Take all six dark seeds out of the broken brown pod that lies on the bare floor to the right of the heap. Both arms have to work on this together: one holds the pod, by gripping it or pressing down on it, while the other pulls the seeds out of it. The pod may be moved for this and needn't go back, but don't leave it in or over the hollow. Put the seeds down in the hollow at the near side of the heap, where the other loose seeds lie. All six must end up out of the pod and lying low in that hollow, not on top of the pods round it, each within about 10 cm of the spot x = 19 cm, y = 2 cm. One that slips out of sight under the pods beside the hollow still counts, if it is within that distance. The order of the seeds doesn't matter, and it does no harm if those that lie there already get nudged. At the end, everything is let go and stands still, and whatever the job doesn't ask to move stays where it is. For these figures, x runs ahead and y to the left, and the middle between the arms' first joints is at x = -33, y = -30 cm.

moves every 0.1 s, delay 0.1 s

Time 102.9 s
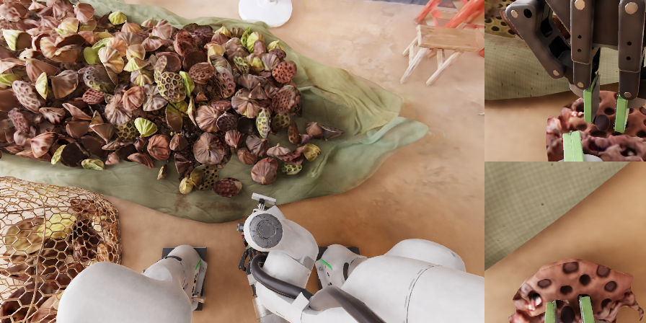C571 R514683241500600493598498480020e578526216 L508681234473539588596499529000e432597130

R499503500500500501480 L498510496
R499500500500500501482 L498510496
R500501500500500500490 L498510496
R500501500500500500490 L498510496
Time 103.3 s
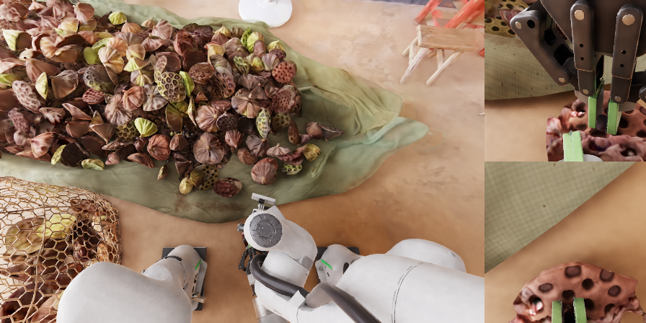C571 R514684241500600493598499481010e577527217 L508681234473539588596499529000e432597130

R500501500500500500490 L498510496
R500498500 L498510496
R500494500 L498510496
R500488500 L498510496
R500482500 L498510496
R500480501 L499511496
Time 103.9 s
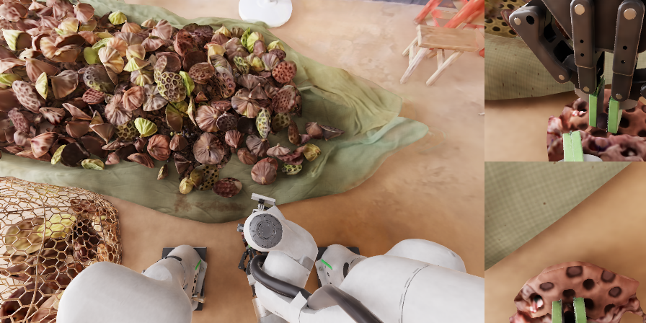C571 R514682241500600493598499481010e578526216 L508681233473539588595499530000e432597130

R501482501 L499511496
R502493501 L499510496
R501498501 L498510496
L498510496
